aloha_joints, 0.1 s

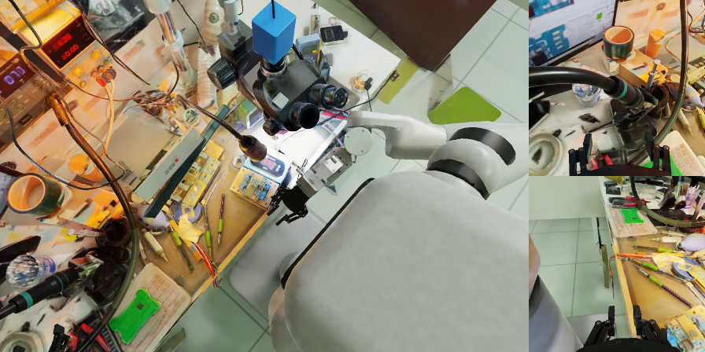R joints -37 49 -8 -135 11 8 45, 182 -42 96, 15 89 -43, 99 -14 5, 24. L joints 25 42 -57 -118 -14 59 -70, 359 439 209, 74 -30 -60, -36 -93 2, 70. Camera 141 53 824, 17 -20 -96, -76 -65 0
[0.445, 0.734, -1.001, -2.059, -0.238, 1.023, -1.218, 1.00, -0.649, 0.851, -0.147, -2.352, 0.187, 0.147, 0.783, 0.34]

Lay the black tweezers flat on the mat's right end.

[0.445, 0.734, -1.001, -2.059, -0.238, 1.023, -1.218, 1.00, -1.070, 0.816, 0.184, -2.352, 0.272, -0.046, 0.721, 0.35]
